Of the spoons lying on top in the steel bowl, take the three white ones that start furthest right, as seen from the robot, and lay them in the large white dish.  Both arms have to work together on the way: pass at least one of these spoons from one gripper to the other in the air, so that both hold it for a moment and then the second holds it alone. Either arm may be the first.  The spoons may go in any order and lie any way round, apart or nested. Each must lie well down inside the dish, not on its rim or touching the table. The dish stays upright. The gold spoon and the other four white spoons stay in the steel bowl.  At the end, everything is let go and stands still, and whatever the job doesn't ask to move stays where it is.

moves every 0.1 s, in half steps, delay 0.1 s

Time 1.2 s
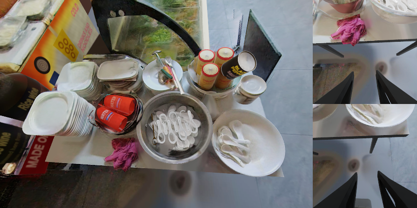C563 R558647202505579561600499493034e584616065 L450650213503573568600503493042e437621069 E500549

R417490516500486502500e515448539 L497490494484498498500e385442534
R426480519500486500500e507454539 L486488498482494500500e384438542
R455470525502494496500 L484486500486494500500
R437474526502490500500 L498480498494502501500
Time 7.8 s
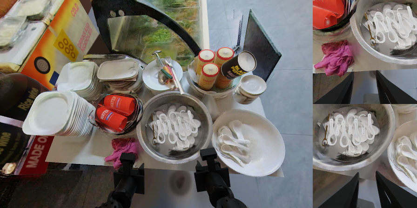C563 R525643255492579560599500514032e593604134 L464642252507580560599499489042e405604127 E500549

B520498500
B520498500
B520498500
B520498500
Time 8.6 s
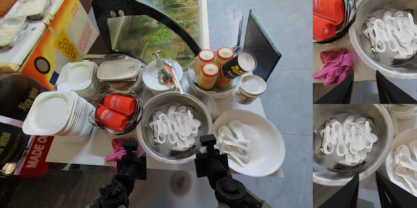C563 R527643265492579560599500514032e594604144 L465642262507580560599499489042e406604137 E500549

B519498500
B519498500
B520498500
B520498500
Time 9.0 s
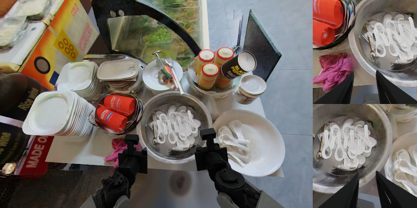C563 R527643269492579560599500514032e595604149 L466642267507580560599499489042e407604141 E500549

B520498500
B520498500
B520498500
B520498500
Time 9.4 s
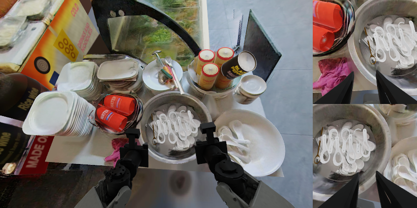C563 R528643274492579560599500514032e595604154 L467642272507580560599499489042e407604146 E500549

B520498500
B520499500
B520499500
B520498500
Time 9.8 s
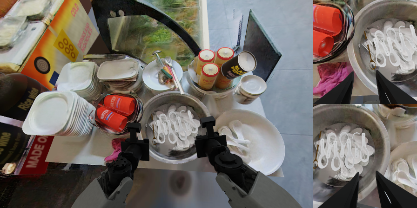C563 R529643279492579560599500514032e596604158 L467642277507580560599499489042e408604151 E500549

B520498500
B515498500
B510499500
B505499500
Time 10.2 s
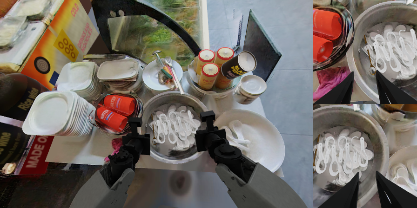C563 R529643284492579560599500514032e597604162 L468642281507580560599499489042e409604155 E500549

hold
hold
hold
R494504519
R488508538498498498500
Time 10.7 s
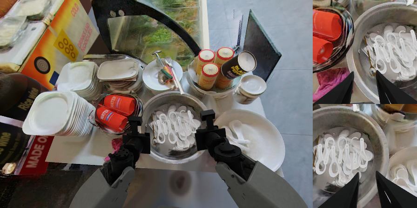C563 R530643284492580560599499514032e596603165 L468642282507580560599499489042e409604156 E500549

R485512560494498499500
R472504574496496500500e473462580
R475496559e486462568
R483504560498498498500
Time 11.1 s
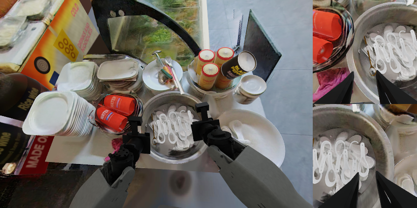C563 R525648295491582556599500516032e591599175 L468642282507580560599499489042e409604156 E500549

R492518567496500498500
R485532564494498499500
R481512543e477468547
R485514530e486474536
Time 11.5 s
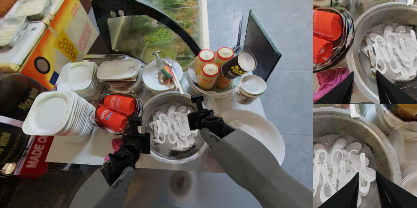C563 R524654305491584553599499517032e587594184 L468642282507580560599499489042e409604156 E500549

R493520525
R505530524
R500526516
R491518511
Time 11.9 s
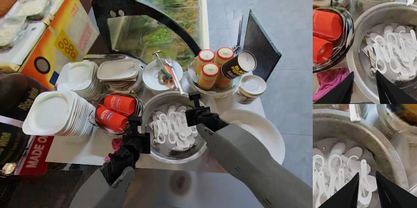C563 R524659309491584554599500516032e584591189 L468642282507580560599499489042e409604156 E500549

R489508509
R493504511e498484514
R497506508e500484516
R501506510
